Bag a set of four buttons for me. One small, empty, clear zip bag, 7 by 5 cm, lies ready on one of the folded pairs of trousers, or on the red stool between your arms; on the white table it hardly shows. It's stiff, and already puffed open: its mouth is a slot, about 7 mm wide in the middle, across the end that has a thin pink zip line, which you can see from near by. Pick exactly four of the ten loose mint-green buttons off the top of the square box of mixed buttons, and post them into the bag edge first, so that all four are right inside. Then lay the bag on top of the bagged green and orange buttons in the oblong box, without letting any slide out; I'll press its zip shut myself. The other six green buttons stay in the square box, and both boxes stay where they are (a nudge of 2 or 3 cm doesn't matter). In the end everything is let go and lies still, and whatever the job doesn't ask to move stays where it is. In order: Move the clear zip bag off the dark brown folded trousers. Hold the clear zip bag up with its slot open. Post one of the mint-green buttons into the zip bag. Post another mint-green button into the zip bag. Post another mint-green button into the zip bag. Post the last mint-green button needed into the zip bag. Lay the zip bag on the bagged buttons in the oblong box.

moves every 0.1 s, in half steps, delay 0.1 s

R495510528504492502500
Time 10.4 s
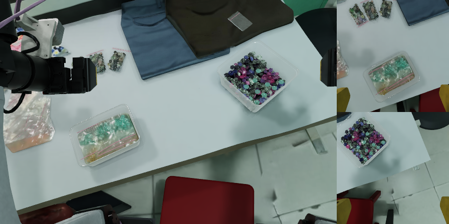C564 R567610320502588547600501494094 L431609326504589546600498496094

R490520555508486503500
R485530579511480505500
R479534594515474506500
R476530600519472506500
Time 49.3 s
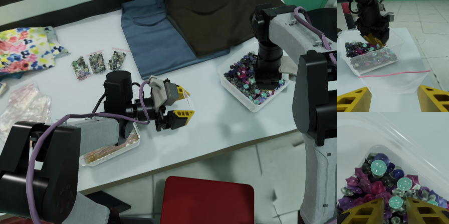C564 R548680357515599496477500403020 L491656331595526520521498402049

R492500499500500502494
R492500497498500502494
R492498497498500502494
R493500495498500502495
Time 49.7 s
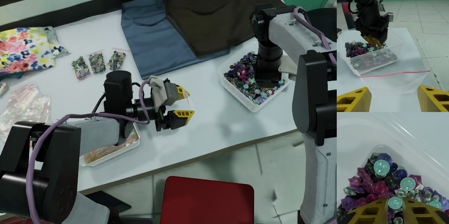C564 R548680358515599497477500403014 L491656331595526520521498402049

R493500495498500502495
R493498495498500502495
R493500495498500502495
R491470493499502510507
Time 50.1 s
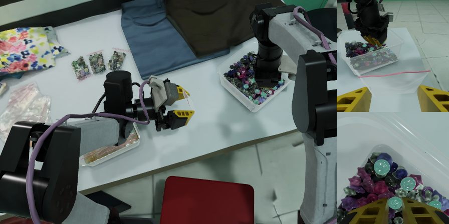C564 R547680358515599496477500403013 L491656331595526520521498402049

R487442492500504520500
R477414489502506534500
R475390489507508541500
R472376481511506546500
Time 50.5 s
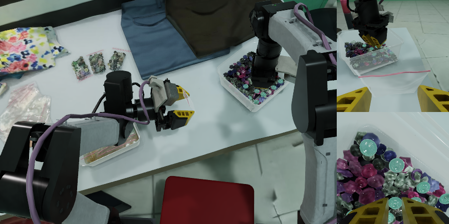C564 R540677356498600492477492403013 L491656331595526520521498402049

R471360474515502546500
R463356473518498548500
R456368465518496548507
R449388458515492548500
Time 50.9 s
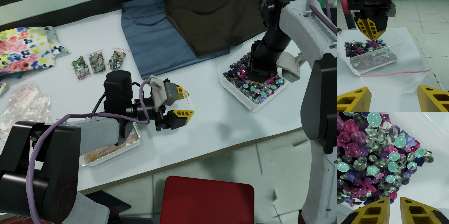C564 R532663353473596496478490403010 L491656331595526520521498402049

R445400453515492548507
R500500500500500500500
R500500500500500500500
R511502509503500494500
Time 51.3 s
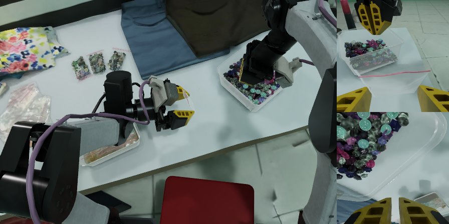C564 R525660349459591494482485403007 L491656331595526520521498402049

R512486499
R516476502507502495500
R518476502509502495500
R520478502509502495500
